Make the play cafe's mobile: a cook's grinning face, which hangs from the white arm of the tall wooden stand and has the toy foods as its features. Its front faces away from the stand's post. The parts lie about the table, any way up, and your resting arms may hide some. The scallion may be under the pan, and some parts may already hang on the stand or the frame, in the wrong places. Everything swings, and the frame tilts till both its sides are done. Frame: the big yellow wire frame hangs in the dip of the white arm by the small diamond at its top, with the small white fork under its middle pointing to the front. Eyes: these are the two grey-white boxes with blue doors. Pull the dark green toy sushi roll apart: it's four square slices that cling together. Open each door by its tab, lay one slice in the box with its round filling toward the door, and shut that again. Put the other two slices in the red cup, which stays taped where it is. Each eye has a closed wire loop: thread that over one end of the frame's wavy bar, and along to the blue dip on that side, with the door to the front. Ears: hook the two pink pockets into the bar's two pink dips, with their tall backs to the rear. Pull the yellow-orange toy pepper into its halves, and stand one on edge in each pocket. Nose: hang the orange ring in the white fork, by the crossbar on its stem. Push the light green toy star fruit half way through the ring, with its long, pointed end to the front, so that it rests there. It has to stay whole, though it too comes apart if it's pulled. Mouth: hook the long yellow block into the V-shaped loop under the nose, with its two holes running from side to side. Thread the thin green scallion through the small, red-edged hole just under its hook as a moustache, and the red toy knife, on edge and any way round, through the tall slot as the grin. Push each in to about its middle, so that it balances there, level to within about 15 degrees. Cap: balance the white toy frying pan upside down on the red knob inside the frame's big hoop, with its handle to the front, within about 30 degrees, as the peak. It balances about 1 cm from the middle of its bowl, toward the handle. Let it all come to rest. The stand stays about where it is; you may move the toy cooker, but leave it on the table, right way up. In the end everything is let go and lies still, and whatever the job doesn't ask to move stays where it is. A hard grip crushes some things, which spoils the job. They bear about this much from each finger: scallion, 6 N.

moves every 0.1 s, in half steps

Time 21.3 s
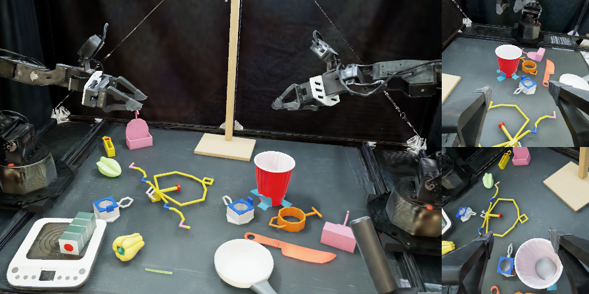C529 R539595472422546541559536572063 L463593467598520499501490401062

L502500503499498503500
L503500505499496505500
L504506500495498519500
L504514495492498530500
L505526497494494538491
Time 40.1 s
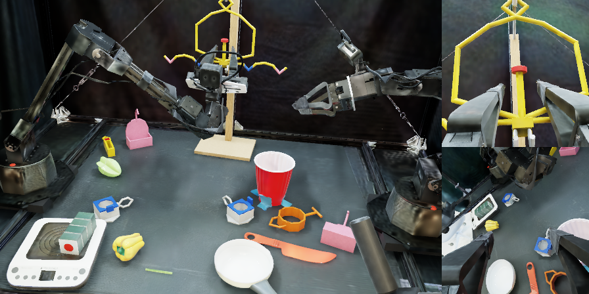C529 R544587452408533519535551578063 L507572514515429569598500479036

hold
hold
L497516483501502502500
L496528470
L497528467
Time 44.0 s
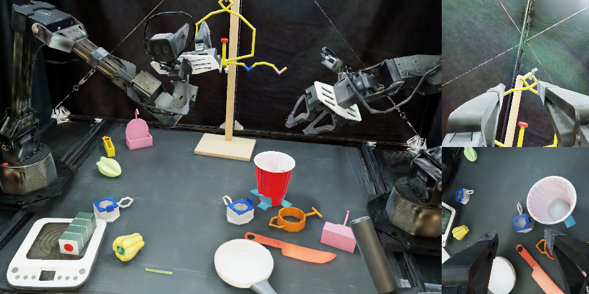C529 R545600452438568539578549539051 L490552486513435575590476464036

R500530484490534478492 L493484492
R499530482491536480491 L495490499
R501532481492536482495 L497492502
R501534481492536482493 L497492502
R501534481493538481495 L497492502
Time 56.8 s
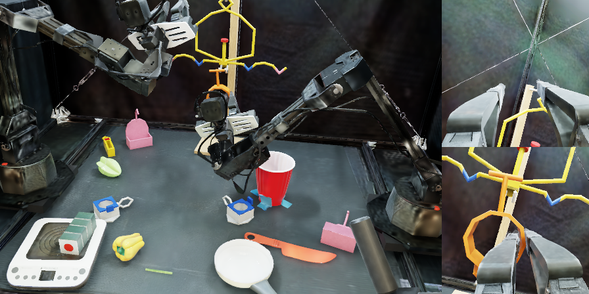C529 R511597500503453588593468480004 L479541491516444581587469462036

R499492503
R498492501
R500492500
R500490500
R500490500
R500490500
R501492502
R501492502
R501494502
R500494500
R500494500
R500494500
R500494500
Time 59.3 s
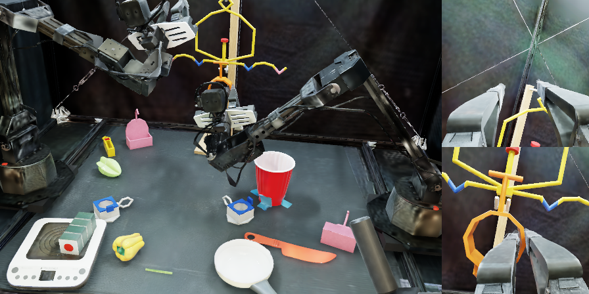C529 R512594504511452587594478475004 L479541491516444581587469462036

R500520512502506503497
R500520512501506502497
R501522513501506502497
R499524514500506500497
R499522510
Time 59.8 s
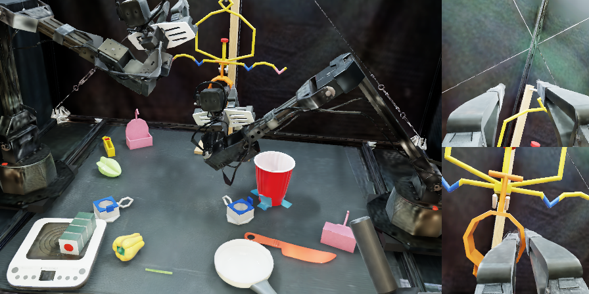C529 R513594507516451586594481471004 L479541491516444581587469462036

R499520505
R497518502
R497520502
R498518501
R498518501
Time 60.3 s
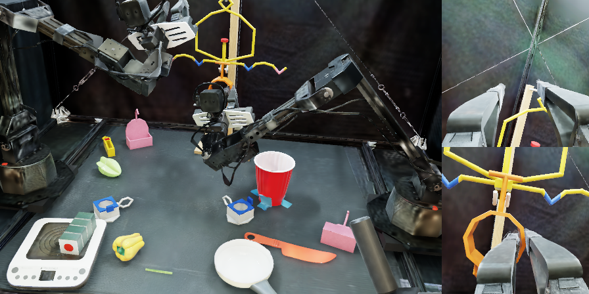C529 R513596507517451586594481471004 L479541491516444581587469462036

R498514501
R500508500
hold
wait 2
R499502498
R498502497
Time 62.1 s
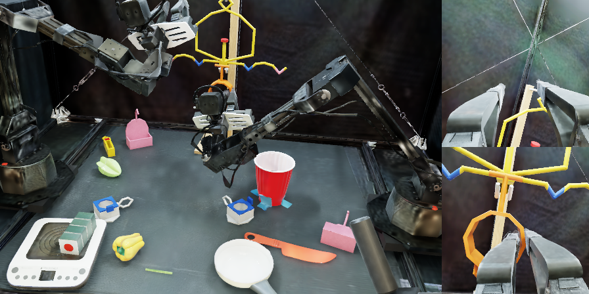C529 R513597509517451586593480470004 L479541491516444581587469462036

R499500510
R500502507
R499500505
R501500506
R501500506
R501500506
R501500506
R502500503
hold
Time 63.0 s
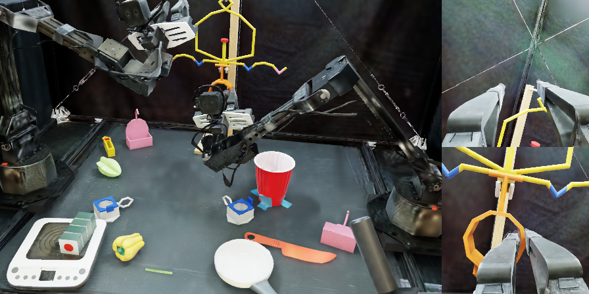C529 R513598510517451586593480470004 L479541491516444581587469462036

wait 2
R500504504
R502508508
R501508506
R501508509
R502508511
R502504511
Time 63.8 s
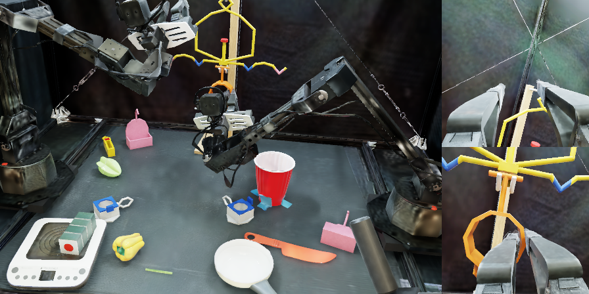C529 R513599511517451586593480471004 L479541491516444581587469462036

R501506506
R499510503
R499508503
hold
hold
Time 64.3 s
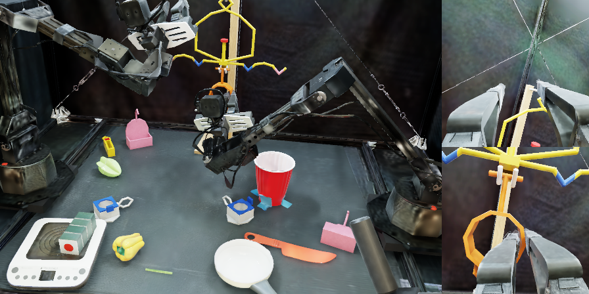C529 R513601512516451586593480471004 L479541491516444581587469462036

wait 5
R502500499500500500522
R500502500500500500522
R502500499500500500516
R502500499
R500500500
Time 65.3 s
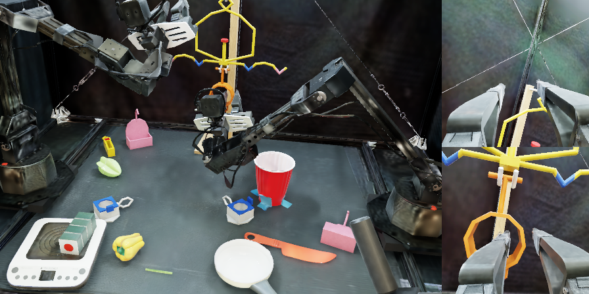C529 R513601512517451586594480471025 L479541491516444581587469462036

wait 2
R494510478
R491520461500498500500
R489518460
R486516455
R491518464
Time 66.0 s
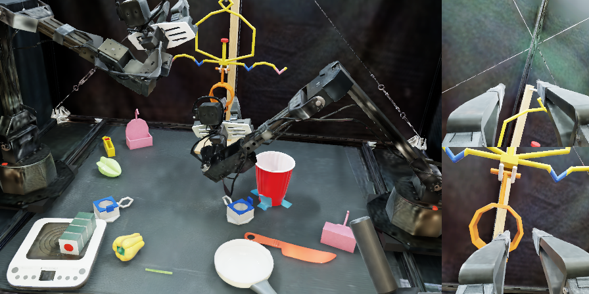C529 R512604507516451586594480471025 L479541491516444581587469462036

R492516466
R492512470
R492510474
R493508481
R493508481
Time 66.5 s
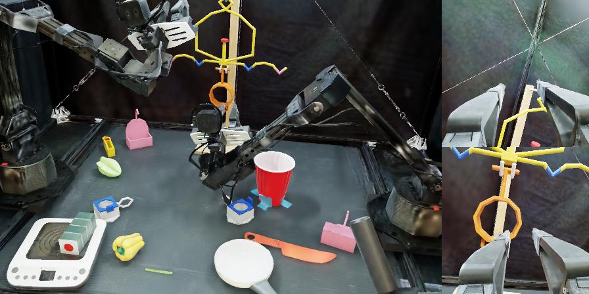C529 R511606503516451586593480471025 L479541491516444581587469462036

R495510480
R495510480500500500500
R496510481
R495506487
R497502490
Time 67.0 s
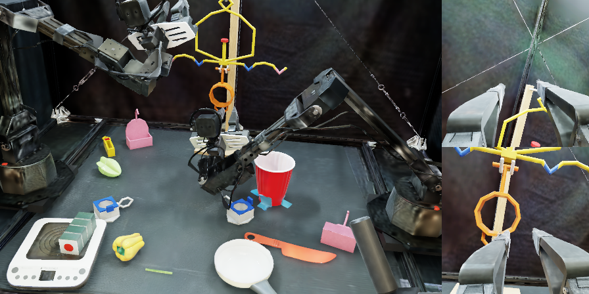C529 R511608501517451586593480470025 L479541491516444581587469462036

R495500491
R495500491
R495500491
R495500491
R498500492
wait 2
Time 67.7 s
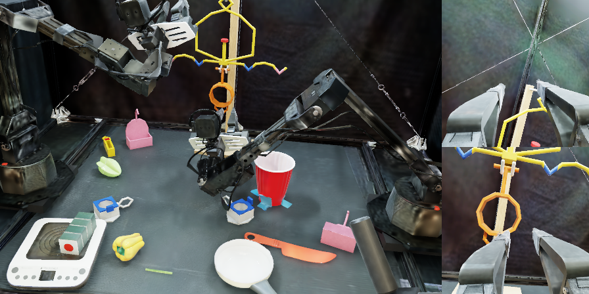C529 R511608499516451586594480471025 L479541491516444581587469462036

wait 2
R494488490494496494500 L494514506491500501500
R487476478489490488500 L487526514482498501500
R477456460483484482500 L475542524469500502500
R472444447480480482500 L465550532460500502500
R470442444479478480500 L460556535455500503500
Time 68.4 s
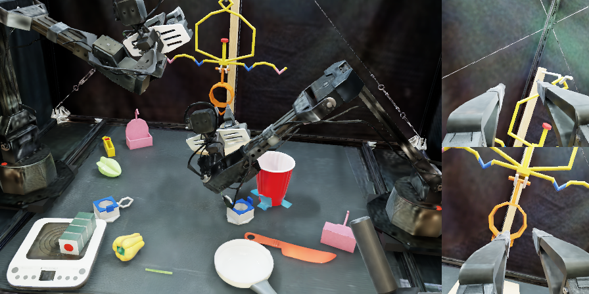C529 R506603493503459591592466481025 L475549495516460590588465469036

R472444447479478480500 L461560536455500503500
R477450456481480483500 L460562539454500504500
R480454461483482487500 L458562543454498501500
R489468477489488493500 L470540531469498499500
R492474482493492495500 L470542531470496501500
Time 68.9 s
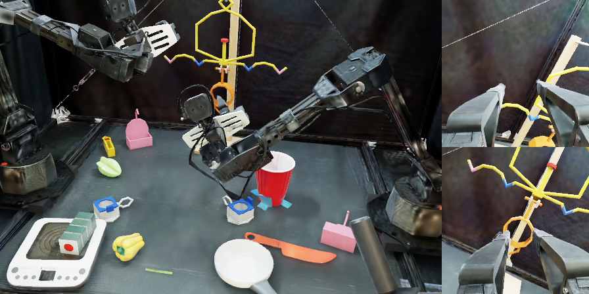C529 R500596484488471595589454497025 L468561502517489598589459480036

R493482483493492492500 L465552534464496502500
R496484489495494496500 L459562537457498502505
R499484494 L458564538454498501505
R503486498 L456566535454498501500
R505488501 L456566532455496503500
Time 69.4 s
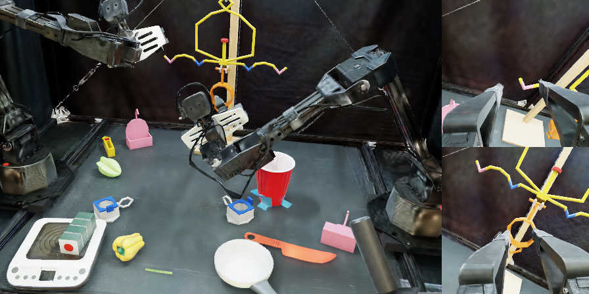C529 R499595482485474595587451501025 L460574509516522596590456495040

R505488501 L455566531455496503500
R505488501 L455568531455496503500
R504490502 L453568527455496503500
R501496502 L454570524455496506500
L453568523455496506500
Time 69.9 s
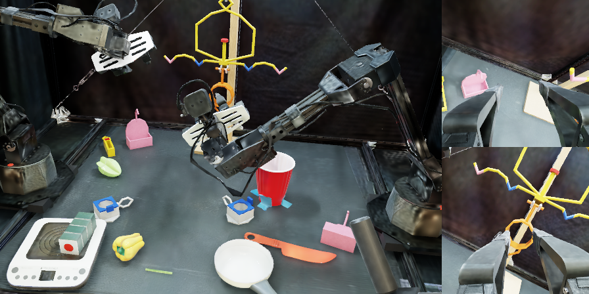C529 R499594482485474595588452501025 L451589514512554584591460512040

L452568521455496506500
L450568522456494505500
L452568521456494505500
L453570523456494507500
L455570522454494508500
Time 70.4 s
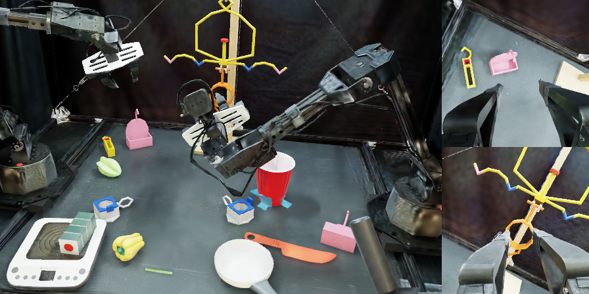C529 R499594482485474595588452501025 L440603518507579561592472526040

L471550514468494505500
L473544518470494504505
L473546521465496504505
L461556529459492505500
L461556529456490505500
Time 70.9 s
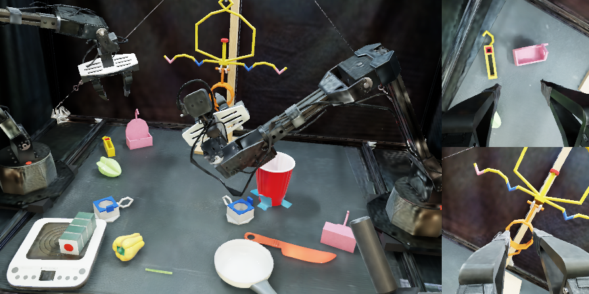C529 R499594482484474595588452501025 L432614522500593537593486535045

L466554529457492502500
L468554525456494500500
L470554524454494497500
L473552521455494494500
L474552520457494490500
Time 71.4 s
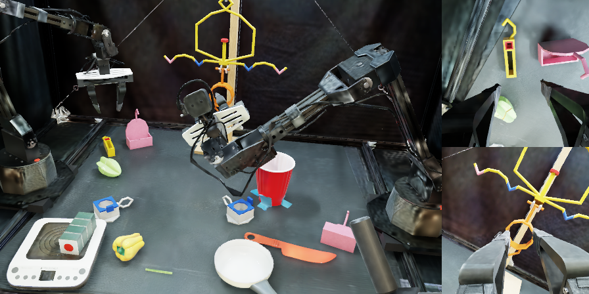C529 R499594482484474595588452501025 L425627526499600502592500539045

L480552517461494488500
L487534514473494490500
L493528511481496490500
L496526509483498491500
L493528508483496491500
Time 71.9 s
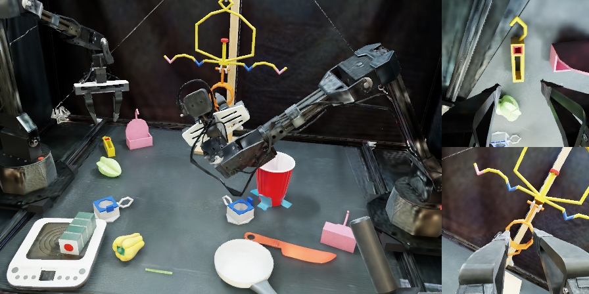C529 R499594482484474595588452501025 L422636527505598482592502540045

L496520509489496493500
L500514507494496494500
L502512503497498495500
L503512501
L501514497495498496500
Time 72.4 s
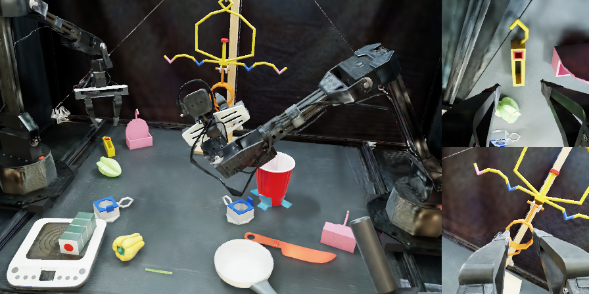C529 R499594482484474595588452501025 L422639527508597477592502540045

L500516496495498496500
L500516496
L499510498
L499506498
hold
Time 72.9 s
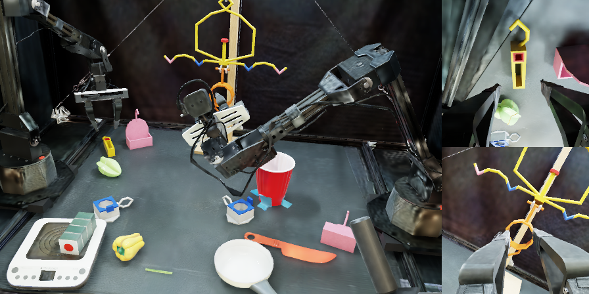C529 R499594482484474595588452501025 L422641527509597476592501540045

hold
hold
hold
hold
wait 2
L505520493
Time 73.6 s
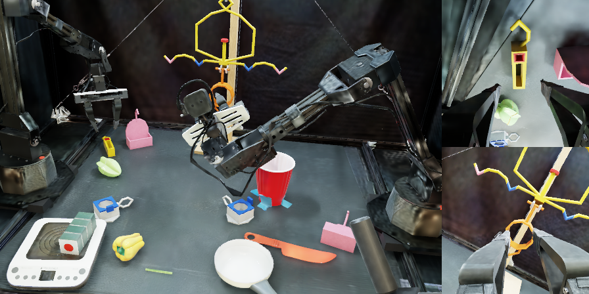C529 R499594482484474595588452501025 L422642527510597476591501541045

L512538489500504500500
L512534489
L512532489
L510532490
L510530490
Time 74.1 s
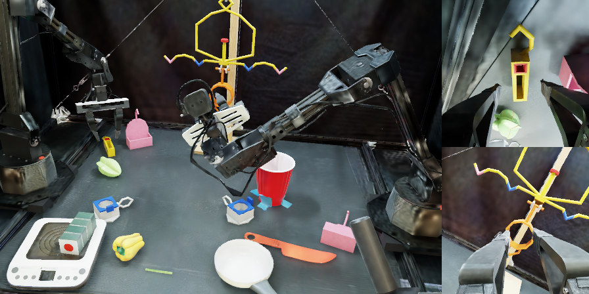C529 R499594482484474595588452501025 L423649525510597476592501540045

L508526491
L507522492
L506520494
L506518494
L505516493500500500500
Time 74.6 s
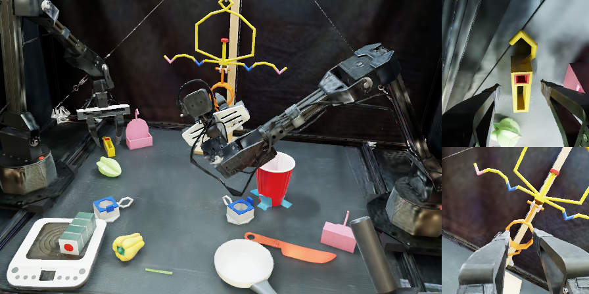C529 R499594482484474595588452501025 L423654524510597476592501540045

L505516493
L503516494
L504512495
L505506497
L504502495
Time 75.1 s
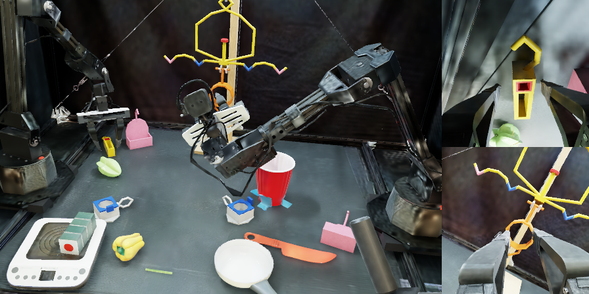C529 R499594482484474595588452501025 L423656524510597476591501541045

L504500495
L504500495
L504500495
L505500497
L505500497
L505500497
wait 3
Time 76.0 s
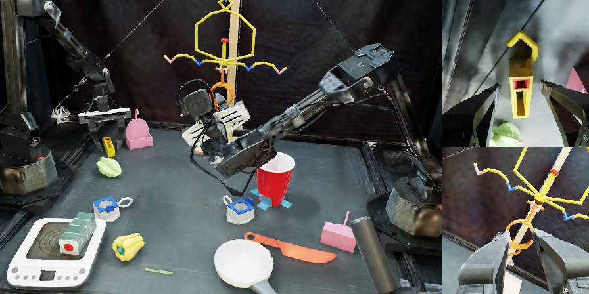C529 R499594482484474595588452501025 L424656523510597476592501540045

L498502501500498500460
L498500501500498500460
L497500499500500500468
L497500499498500501481
L497500499498500501481
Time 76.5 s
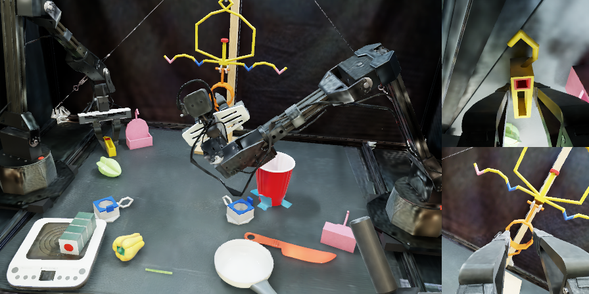C529 R499594482484474595588452501025 L424656523510597476592500540019

L498500501500500500481
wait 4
L499470505502500499490
L500440512504500500490
L510414513512504497490
L518402508519506496490
L534418492528514493490
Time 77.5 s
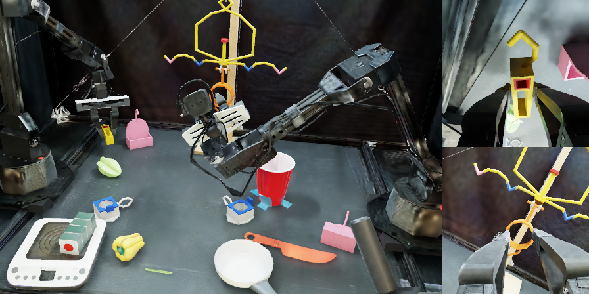C529 R499594482484474595588452501025 L424644523510598480593499538019

L546436480534522492490
L551456473537526488490
L553466472538528485490
L553472472537528483490
L554474473537530483490
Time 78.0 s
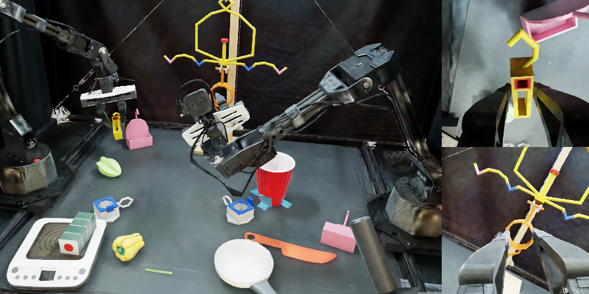C529 R499594482484474595588452501025 L434636517517599503597483516019

L552476474536530482490
L554478473534532483490
L555478475533532481490
L556480472531534482490
L557480474531536482490
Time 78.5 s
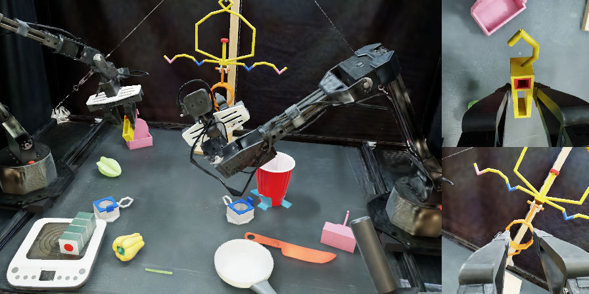C529 R499594482484474595588452501025 L444633511531593520595471489019

L558480476530538485490
L558480476530538485490
L557482479530538485490
L558484480530538485490
L558490480530538487490
